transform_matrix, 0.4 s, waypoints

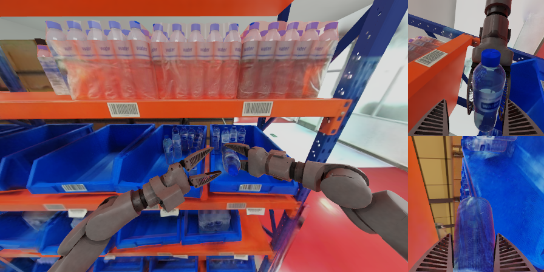R 496 -82 277, 73 64 -23, -21 -11 -97, 67. L 407 -12 301, 49 -86 16, -22 -30 -93, 89. Base. Camera 52 24 565, 91 0 -41, 0 -100 0
right matrix: 0.646 -0.206 0.735 0.496 -0.762 -0.113 0.638 -0.082 -0.048 -0.972 -0.230 0.277; gripper: 0.067
left matrix: -0.845 -0.221 0.486 0.407 -0.415 -0.301 -0.859 -0.012 0.336 -0.928 0.163 0.301; gripper: 0.089
base: 0.000 0.000 0.000

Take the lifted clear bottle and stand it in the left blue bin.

right gripper: 0.027
left matrix: -0.863 -0.215 0.457 0.387 -0.405 -0.248 -0.880 -0.022 0.302 -0.945 0.127 0.287; gripper: 0.090
